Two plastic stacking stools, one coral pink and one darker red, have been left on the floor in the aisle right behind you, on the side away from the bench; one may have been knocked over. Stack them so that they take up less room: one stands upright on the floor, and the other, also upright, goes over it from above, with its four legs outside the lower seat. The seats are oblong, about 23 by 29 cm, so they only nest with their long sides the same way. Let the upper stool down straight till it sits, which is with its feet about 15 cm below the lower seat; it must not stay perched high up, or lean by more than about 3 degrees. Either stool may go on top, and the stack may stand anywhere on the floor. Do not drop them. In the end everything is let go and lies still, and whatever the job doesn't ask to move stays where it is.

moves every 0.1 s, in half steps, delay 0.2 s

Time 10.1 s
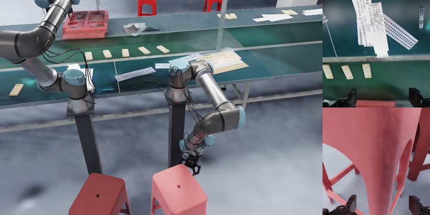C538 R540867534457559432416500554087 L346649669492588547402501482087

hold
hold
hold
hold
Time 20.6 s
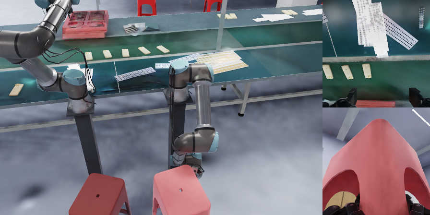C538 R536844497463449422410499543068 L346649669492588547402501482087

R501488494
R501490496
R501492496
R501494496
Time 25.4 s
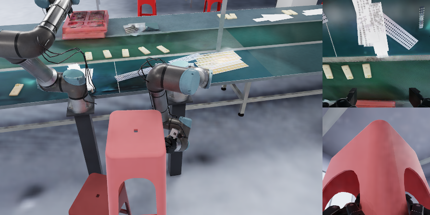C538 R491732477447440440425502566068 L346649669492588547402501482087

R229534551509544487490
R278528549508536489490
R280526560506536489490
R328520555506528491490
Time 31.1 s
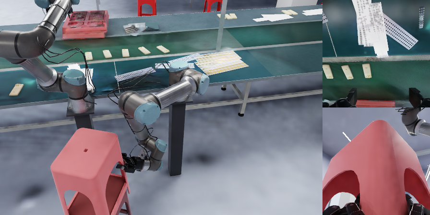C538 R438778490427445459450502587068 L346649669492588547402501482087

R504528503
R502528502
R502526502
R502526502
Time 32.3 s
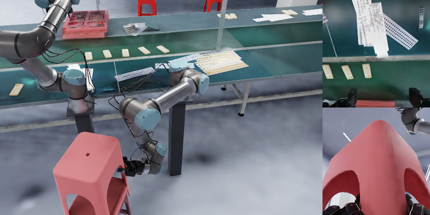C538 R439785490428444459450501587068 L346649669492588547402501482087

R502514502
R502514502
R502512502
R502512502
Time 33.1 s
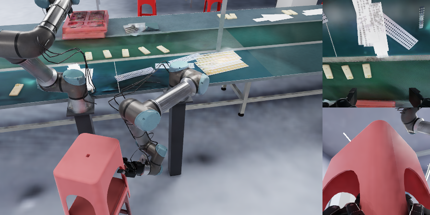C538 R439787490428444459450501587068 L346649669492588547402501482087

R502512502
R502510502
R502508502
R502506502
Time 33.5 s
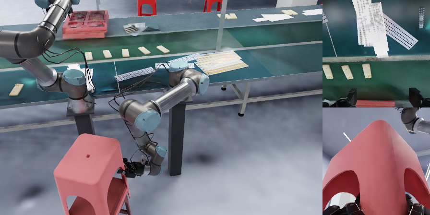C538 R439788490428444459450501587068 L346649669492588547402501482087

R502506502
R502504502
hold
hold
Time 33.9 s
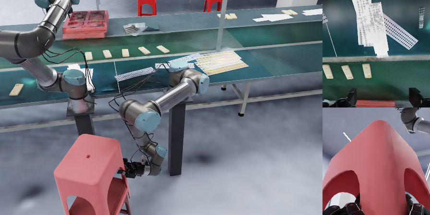C538 R439789490428444459450501587068 L346649669492588547402501482087

hold
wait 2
R500498500500500500520
R500498500500500500520
R500500500500500500520
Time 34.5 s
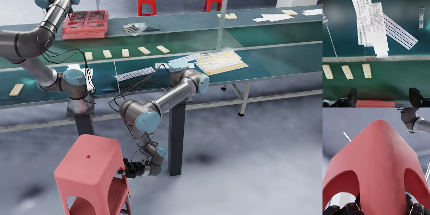C538 R439789491428444459450501587068 L346649669492588547402501482087

R498500500500500500520
R498500500500500500517
hold
hold
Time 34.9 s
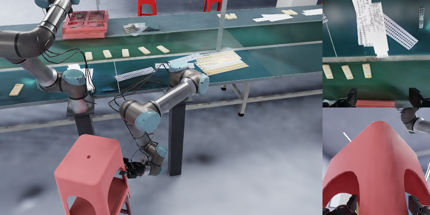C538 R439789491428444459450501587087 L346649669492588547402501482087

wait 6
R509506504
R518512510
R526520513
R535528519
R537530520
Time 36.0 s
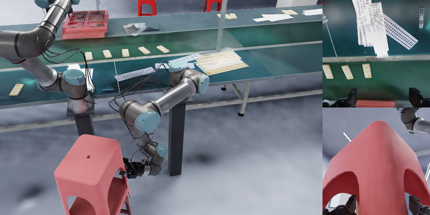C538 R439789491428444459450501587087 L346649669492588547402501482087

R537530520
R535530519
R529524516
R527522516
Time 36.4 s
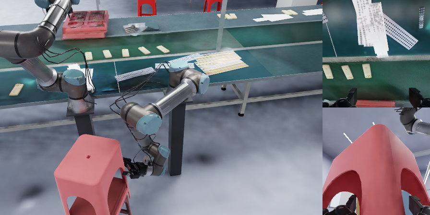C538 R443792493428444459450501587087 L346649669492588547402501482087

R526520513
R524520513
R524520513
R522518513
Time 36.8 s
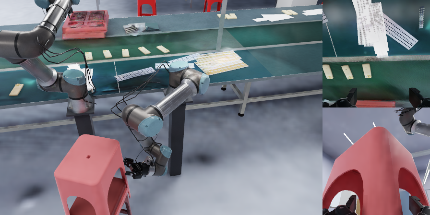C538 R446794495428444459450501587087 L346649669492588547402501482087

R520518512
R520516510
R518516510
R516514509
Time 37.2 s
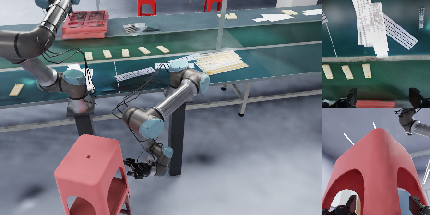C538 R448796496428444459450501587087 L346649669492588547402501482087

R516514509
R515512509
R513512507
R513510507
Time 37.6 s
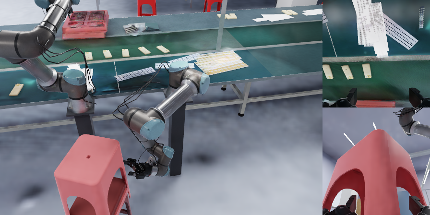C538 R450797497428444459450501587087 L346649669492588547402501482087

R511510506
R511510506
R511510506
R511510506
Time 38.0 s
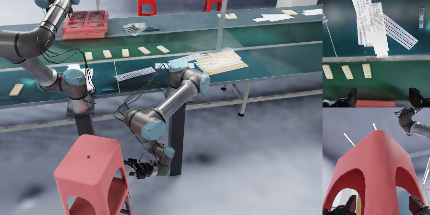C538 R451798497428444459450501587087 L346649669492588547402501482087

R511508506
R509508506
R509508506
R509508506
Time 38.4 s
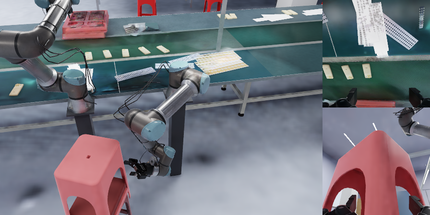C538 R452799498428444459450501587087 L346649669492588547402501482087

R511510506
R511510506
R509508504
R507506504
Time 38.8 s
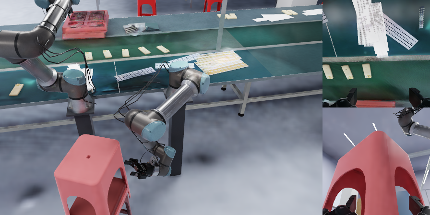C538 R452799498428444459450501587087 L346649669492588547402501482087

R505506503
R505504503
R505504503
R504504503
R504504503
hold
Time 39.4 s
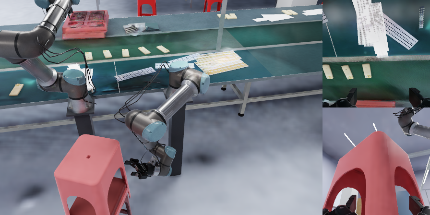C538 R453800499428444459450501587087 L346649669492588547402501482087

hold
hold
hold
hold
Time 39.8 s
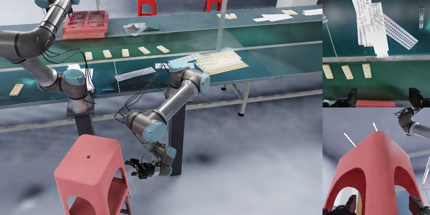C538 R453800499428444459450501587087 L346649669492588547402501482087

hold
hold
hold
hold
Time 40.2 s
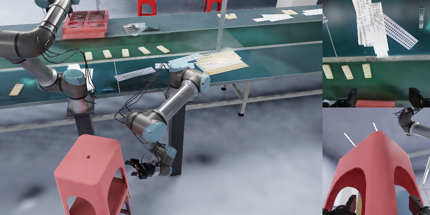C538 R454800499428444459450501587087 L346649669492588547402501482087

hold
hold
hold
hold
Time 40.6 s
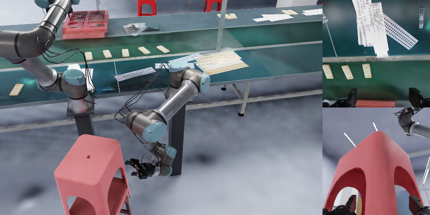C538 R454800499428444459450501587087 L346649669492588547402501482087

hold
hold
hold
hold
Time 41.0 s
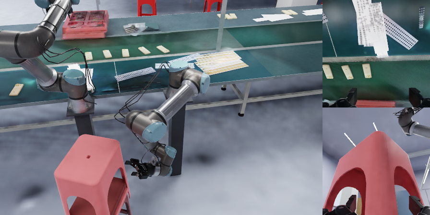C538 R454800499428444459450501587087 L346649669492588547402501482087

done
